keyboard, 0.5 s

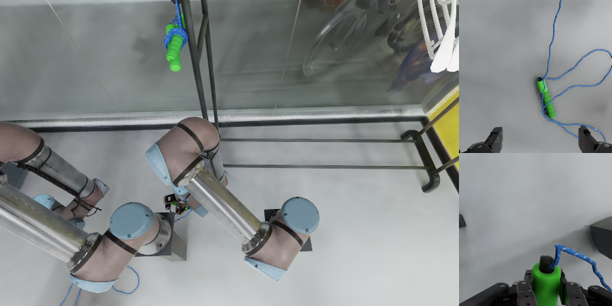R -250 1261 393, -13 99 2, -38 -3 -92, 32. L -724 1140 252, -12 99 -6, 33 -2 -94, 87. Camera 1506, -1 87 50, 100 1 0

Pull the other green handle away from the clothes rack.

R> d56 r77 s21 k2 e4 l5 x32
